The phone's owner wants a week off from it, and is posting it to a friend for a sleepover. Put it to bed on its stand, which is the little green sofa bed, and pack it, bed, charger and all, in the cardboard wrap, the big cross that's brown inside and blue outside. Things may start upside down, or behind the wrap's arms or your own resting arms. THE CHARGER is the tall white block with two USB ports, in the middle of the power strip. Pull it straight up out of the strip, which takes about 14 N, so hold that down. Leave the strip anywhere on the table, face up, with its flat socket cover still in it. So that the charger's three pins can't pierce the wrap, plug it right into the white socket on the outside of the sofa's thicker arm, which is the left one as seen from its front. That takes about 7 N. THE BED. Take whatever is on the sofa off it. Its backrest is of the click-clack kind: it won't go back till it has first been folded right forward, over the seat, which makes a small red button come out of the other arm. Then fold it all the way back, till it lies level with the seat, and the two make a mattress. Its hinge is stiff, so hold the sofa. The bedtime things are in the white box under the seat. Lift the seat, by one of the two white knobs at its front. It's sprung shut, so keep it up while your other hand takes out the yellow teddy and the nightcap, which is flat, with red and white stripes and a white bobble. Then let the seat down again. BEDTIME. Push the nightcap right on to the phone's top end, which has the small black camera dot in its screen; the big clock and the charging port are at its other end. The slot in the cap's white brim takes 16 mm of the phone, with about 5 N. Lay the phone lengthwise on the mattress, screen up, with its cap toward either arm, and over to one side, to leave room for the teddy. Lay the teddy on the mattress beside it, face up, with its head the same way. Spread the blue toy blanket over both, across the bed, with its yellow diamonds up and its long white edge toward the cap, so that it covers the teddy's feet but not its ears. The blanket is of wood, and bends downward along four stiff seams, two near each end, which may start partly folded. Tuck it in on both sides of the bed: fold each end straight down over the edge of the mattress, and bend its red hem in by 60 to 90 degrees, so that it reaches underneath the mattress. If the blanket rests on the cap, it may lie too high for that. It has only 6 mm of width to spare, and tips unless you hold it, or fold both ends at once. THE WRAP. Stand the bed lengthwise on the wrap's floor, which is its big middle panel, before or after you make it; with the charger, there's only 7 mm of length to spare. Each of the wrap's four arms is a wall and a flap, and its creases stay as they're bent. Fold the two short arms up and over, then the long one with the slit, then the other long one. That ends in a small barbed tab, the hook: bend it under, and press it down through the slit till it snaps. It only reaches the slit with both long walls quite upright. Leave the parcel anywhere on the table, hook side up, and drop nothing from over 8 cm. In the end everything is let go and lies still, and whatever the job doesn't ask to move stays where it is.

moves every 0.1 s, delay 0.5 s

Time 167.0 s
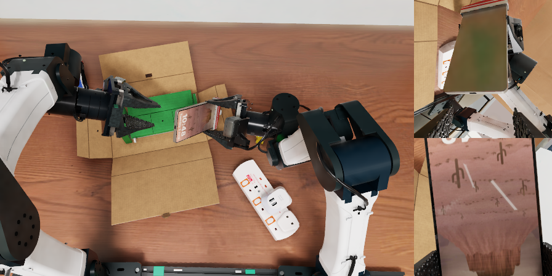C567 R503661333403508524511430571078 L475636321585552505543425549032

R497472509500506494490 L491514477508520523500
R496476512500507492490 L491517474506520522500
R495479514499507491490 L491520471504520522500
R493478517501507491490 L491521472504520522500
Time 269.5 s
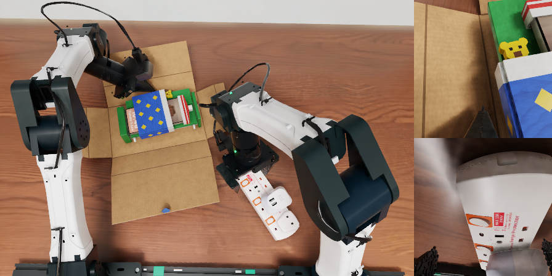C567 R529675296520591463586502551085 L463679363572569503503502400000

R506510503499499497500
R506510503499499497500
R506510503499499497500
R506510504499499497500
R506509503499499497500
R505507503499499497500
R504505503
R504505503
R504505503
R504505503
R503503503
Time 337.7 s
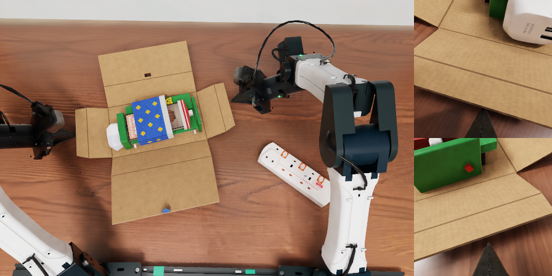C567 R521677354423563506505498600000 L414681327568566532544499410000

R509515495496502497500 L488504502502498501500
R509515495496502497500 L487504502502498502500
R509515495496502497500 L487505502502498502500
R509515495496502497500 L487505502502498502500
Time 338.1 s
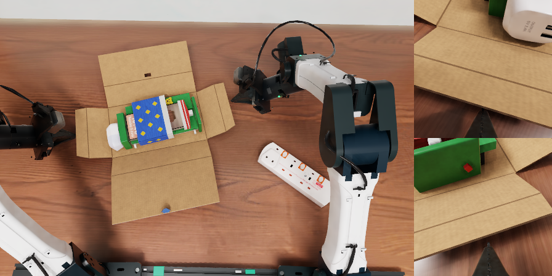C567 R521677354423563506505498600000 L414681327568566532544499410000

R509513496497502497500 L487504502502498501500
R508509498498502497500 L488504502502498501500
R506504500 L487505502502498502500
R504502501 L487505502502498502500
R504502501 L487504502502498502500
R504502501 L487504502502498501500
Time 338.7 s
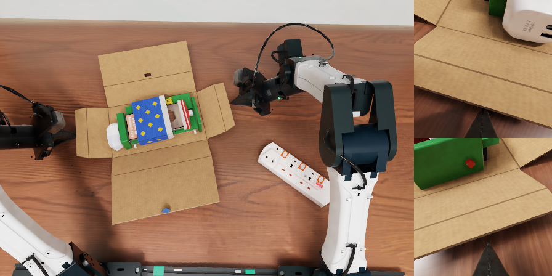C567 R522680353423564504506501600000 L414681327568566532544499410000

R504502501 L487504502502498501500
R504502501 L487505502502498502500
R504502501 L487505503502498502500
R503502501 L487505502502498502500
R502501501 L487504502502498502500
L488504502502498502500
L488504502502498501500
L487504502502498502500
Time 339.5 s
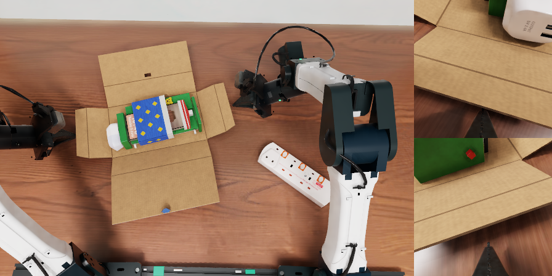C567 R523680352424565504507501600000 L414681327568566532544499410000

L487504502502498502500
R500495496502500500500 L487505498503495501500
R500491492504499500500 L487505494504492501500
R499492487503498499500 L489503491504491500500
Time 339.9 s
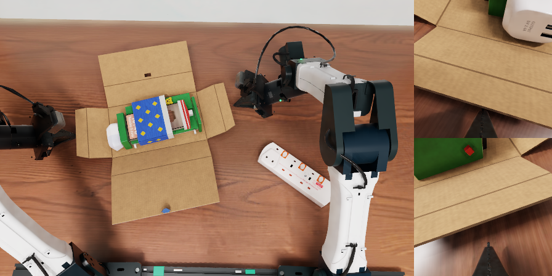C567 R523681353425566505507501600000 L414681327568566532544499410000

R498488488505498498500 L489497494505491500500
R497486489507497498500 L489492498506491501500
R495488486506497498500 L489492498506491501500
R490488490505497499500 L495491502505493501500
R485487494504498500500 L501491506505496501500
R480487496504497500500 L503491509504497501500
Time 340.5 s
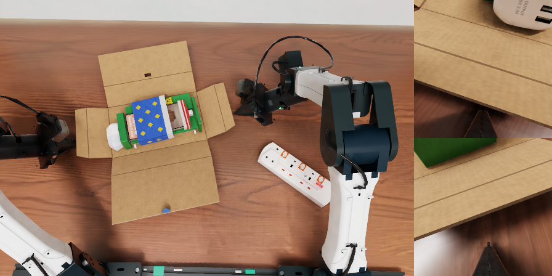C567 R524685347425566502507504600000 L415686322567565534548497412000

R478487495503498500500 L505491510504498501500
R479482495502498500500 L504486511504498501500
R482477495 L504482510504499501500
R483472496502499501500 L502478511505499500500
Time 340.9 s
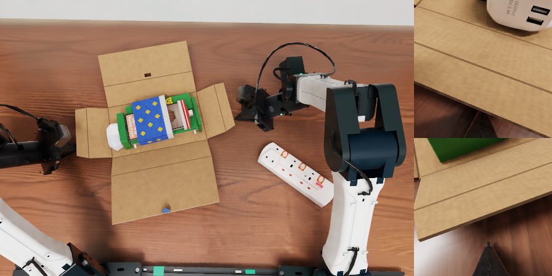C567 R524685344426567504507502600000 L417686321566565539552498415000

R483467497503498502500 L502476511506499500500
R478463496503498502500 L505473512506498501500
R475460496504498502500 L509470514507498501500
R471460496504498502500 L514470515507498501500
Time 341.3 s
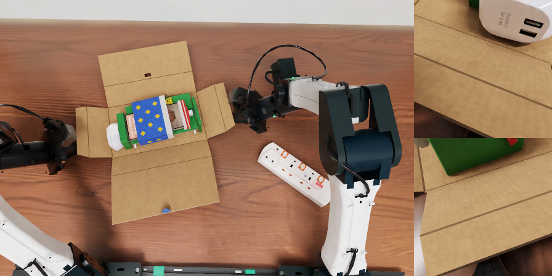C567 R519685342426567502505503600000 L421685321566565538552497415000

R469462495504499502500 L516472515506498500500
R470468494503499502500 L515476514505497499500
R472472494503499501500 L514480514504497499500
R474476494503499501500 L513484513504497499500
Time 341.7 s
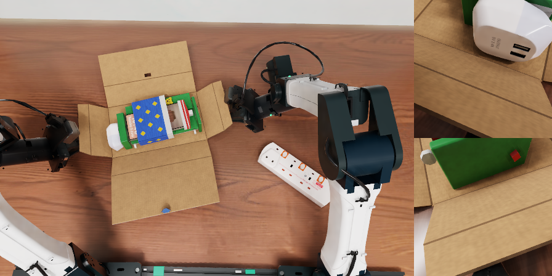C567 R515680342426567502506503600000 L425680322566565538552498414000

R474479494503500501500 L514486513504498499500
R477469498504499502500 L506478515505497500500
R481458501505499503500 L499470516505497501500
R485452503506499503500 L496465515506498501500
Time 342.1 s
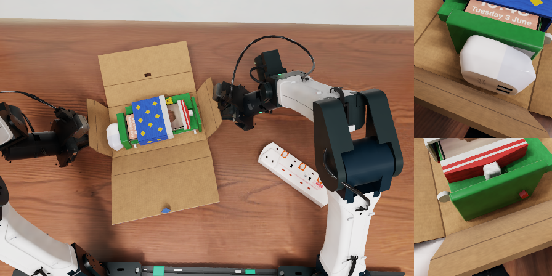C567 R508675340426567502505503600000 L432676323565565539552499414000

R485447504507498504500 L496463516507499501500
R479459501507498503500 L504473516507500501500
R473474497505497503500 L512484514507500500500
R473487494503498502500 L515490513506500500500
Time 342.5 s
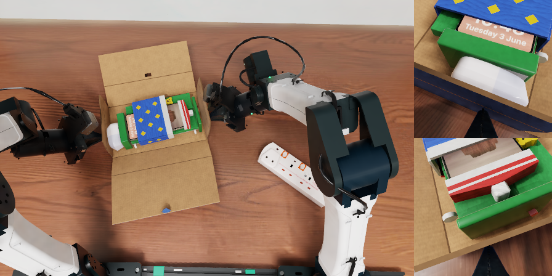C567 R504675339427569502507504600000 L436674324564566539553499415000

R473494493502497502500 L515493510504499499500
R471474494504496504500 L511481513505499498500
R470454495506495506500 L510469516506500497500
R473466492504495505500 L510475513505502496500
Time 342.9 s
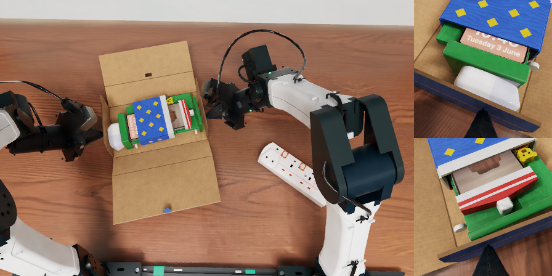C567 R503670338428570503508505600000 L437670325562568539553499416000

R476479489501494506500 L508483511504501496500
R475484489501494506500 L502497509503500497500
R474490488502493505500 L501507506502500498500
R474496487501493504500 L501513504
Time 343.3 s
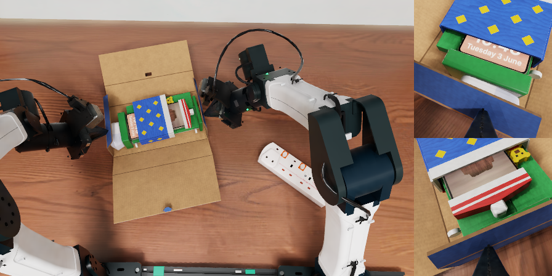C567 R502671340430571506512503599000 L440669326560569540555501417000

R476503486500493503500 L501517503500500498500
R478509484499494503500 L501520501498500499500
R479516483498494502500 L500521500497499500500
R482516482496495501500 L499514502
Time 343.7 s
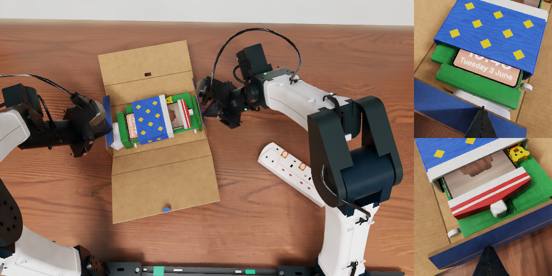C567 R501670340431572506513503599000 L442668326562568540554500416000

R485517482494495501500 L497506503498499501500
R483511483496495501500 L495497506501499501500
R481506484497494502500 L493488510504499501500
R483508484496494501500 L494485510504499501500
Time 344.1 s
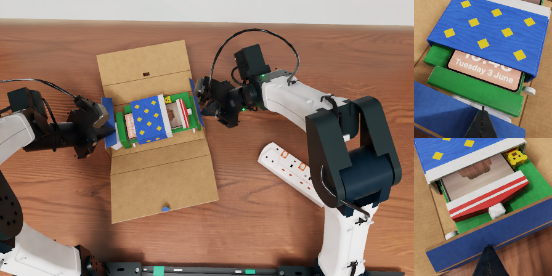C567 R500671340430570508512500599000 L443672327563566540554500416000

R485510484496495501500 L494482511504499501500
R485510484496495501500 L493482512505499501500
R485510484496495501500 L491482515507499502500
R485510484496495501500 L490482517508499503500
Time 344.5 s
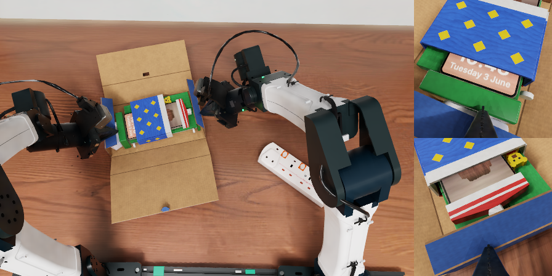C567 R499671340429570508512500599000 L444672326564566539553498415000

R485510484496495501500 L490482517508499503500
R485510484496495501500 L490482517508499503500
R485510484496495501500 L490483517508499502500
R486510484496495501500 L490483517508499502500
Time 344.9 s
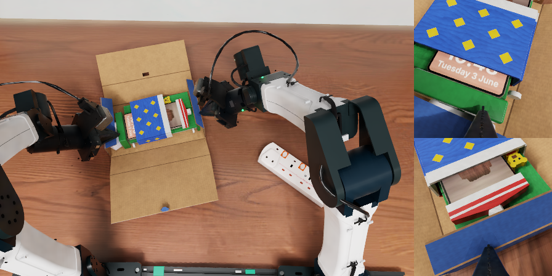C567 R499671340429570508512500599000 L445672324565566536553494416000

R486510484496495501500 L492486514506499502500
R486510484496495501500 L492488511505499502500
R486510484496495501500 L493488511505499502500
R486510484496495501500 L493489511505499502500
R486510484496495501500 L493489511505499502500
R486510484496495501500 L493490510505499502500
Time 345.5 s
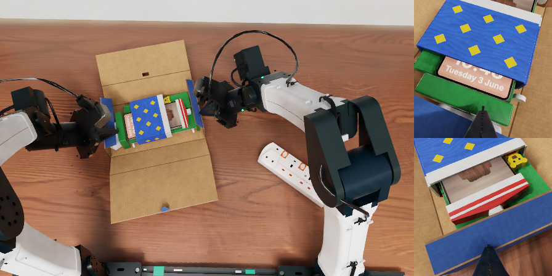C567 R499671340428569508512501599000 L445670326565566538553496416000

R486510484496495501500 L493490510505499502500
R486510484496495500500 L493490510505499502500
R486510484496495500500 L493490510505499502500
R486510484496495501500 L493490510505500502500
R486510484496495501500 L493491510505500501500
R486510484496495500500 L495494507504500501500
R486510484496495500500 L497497504
R486510484496495501500 L497497503
R486510484496495501500 L497497503
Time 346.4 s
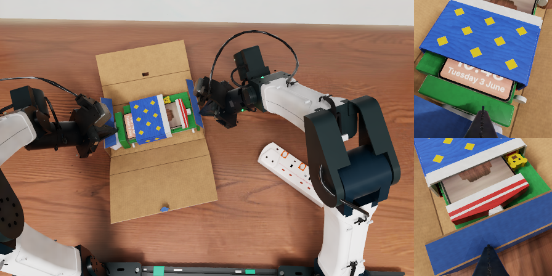C567 R499671340428569508512501599000 L444669327564566539554498416000

R486510484496495500500 L497497503
R486510484496495500500 L497497503
R486510484496495501500 L497497503
R486510484496495501500 L497497503
R490497490499496501500 L485495503501499500500
R494484496501497502500 L473493502500499499500
R496476500503497502500 L468494502
R498473503504498502500 L467500510498497496500
R500469508506499502500 L468504516494494492500
R499467509508499503500 L473505517493493491500
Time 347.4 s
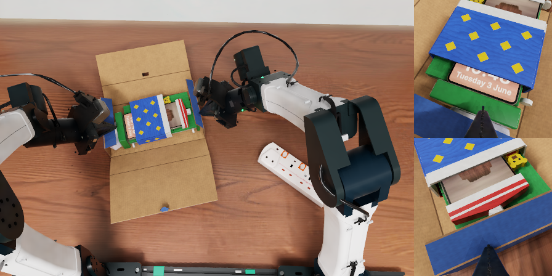C567 R499671340428569508512501599000 L443667328564566540554499416000

R490462506508498503500 L477507523493490489500
R482457502508497503500 L481510529492487487500
R479456501509497503500 L485512525491488487500
R478455501509498504500 L486513528489486484500
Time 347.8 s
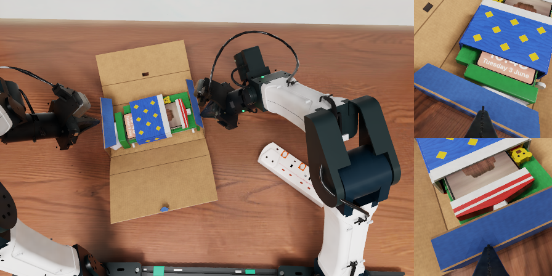C567 R500671339429571505512505599000 L432663331563565542558497418000

R478457500508499503500 L486512532488484482500
R483461503507499503500 L490512525489487484500
R490476504505500502500 L494513526487487482500
R496489504503501501500 L495513532487487481500
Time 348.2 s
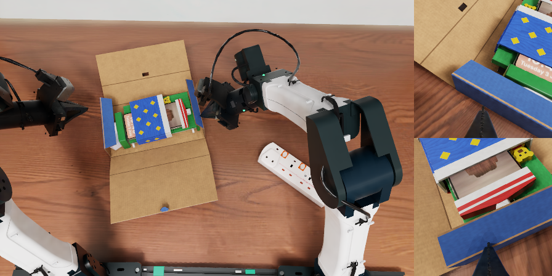C567 R499669338429571505512505599000 L425663341563562546565490424000

R497491503 L497514526489489483500
R491496499503499501500 L499516526487489481500
R486501494502498501500 L499515532486488479500
R488502493 L501515526488491483500
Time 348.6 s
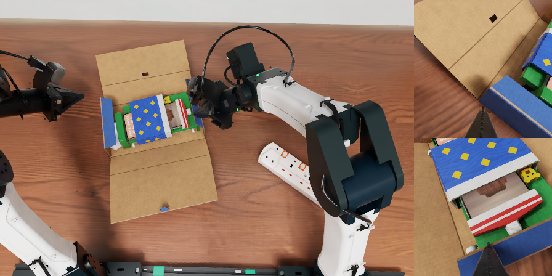C567 R496666337429570505511504599000 L421664351564558550572477434000

R487505492 L504517527486490481500
R486509491 L504516532485490479500
R487508491499497499500 L505516526487492482500
R490514490498497498500 L508519525485492481500
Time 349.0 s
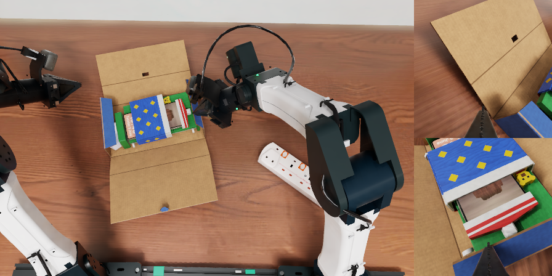C567 R495666338428569507512503599000 L417665362565553554575463445000

R492518491498498497500 L508518526485492481500
R492520490497498497500 L508518526486493482500
R494521490497499497500 L509524520485494483500
R496521490497499496500 L509527515485495485500
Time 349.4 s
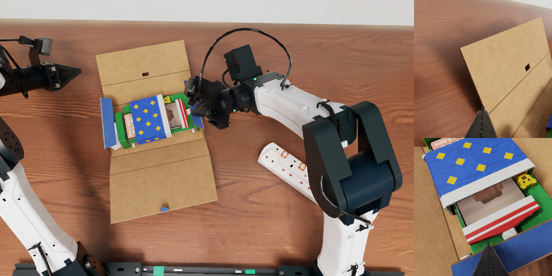C567 R494667338428569508513501599000 L416665372567548557574448457000

R497521490497499496500 L508528512486496487500
R497521490497499496500 L508527509487497489500
R498520492497500496500 L508527504488498491500
R500519493496500495500 L508527501489499493500
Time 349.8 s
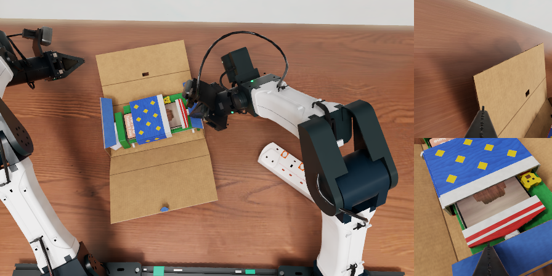C567 R493669338428569508512501599000 L416666381569544558569435467000

R501519493496500495500 L508528500490500495500
R500519494497500495500 L508526499493501496500
R500519494497500495500 L507524499494501497500
R499516494497500496500 L506521498495501497500
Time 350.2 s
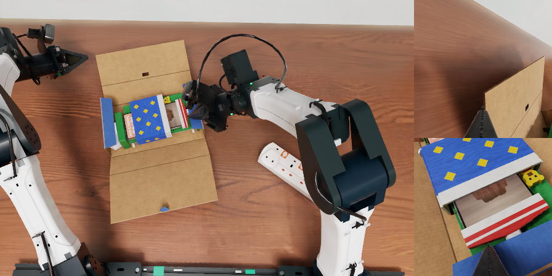C567 R493670338428569508512501599000 L416669385570543557564427476000

R498513495498500497500 L506521498495501498500
R498512495498500497500 L506521498495501498500
R498512495498500497500 L506522498496501498500
R498512495498499497500 L506522498496501498500
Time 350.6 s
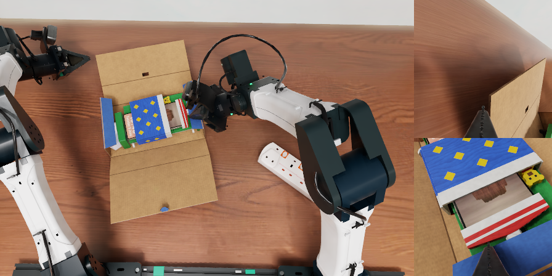C567 R493670338428569508512501599000 L417671385571544555563425479000

R498512495498499497500 L507523498496501498500
R498512495498499497500 L507523498496501498500
R498512495498499497500 L507523498496501498500
R498512495498499497500 L507523497495501498500
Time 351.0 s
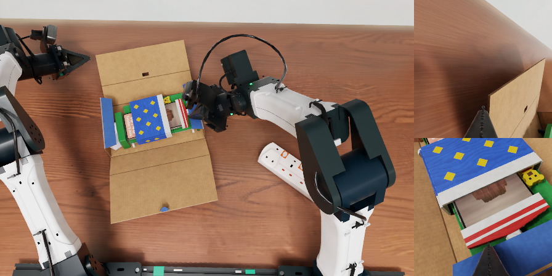C567 R493670338428569508513502599000 L417670385571544555562425480000

R498512495498499497500 L507523497495501498500
R498512495498499497500 L507523497495501498500
R498512495498499497500 L507523497495501498500
R498512495498499497500 L507523497495501498500
R498512495498499497500 L507523497495501498500
